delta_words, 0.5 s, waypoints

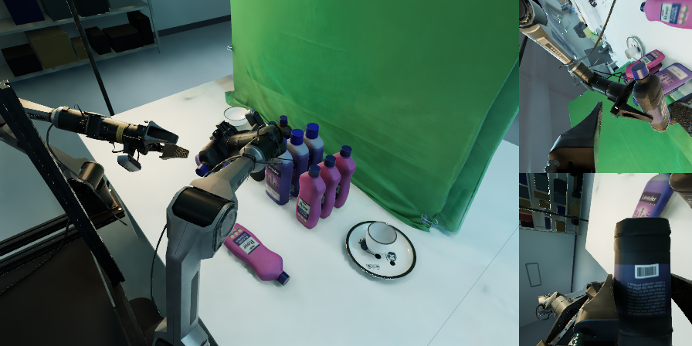R -103 537 679, -59 54 60, 52 82 -24, 71. L -208 490 621, 97 12 -23, 2 85 53, 99. Camera 771, 0 68 73, 100 0 0

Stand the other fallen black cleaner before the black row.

R left 35 up 73 away 57 tipaway 3 cw 6 tipleft 14 close 41 L left 28 up 34 away 10 tipnear 16 cw 2 tipright 10 open 1
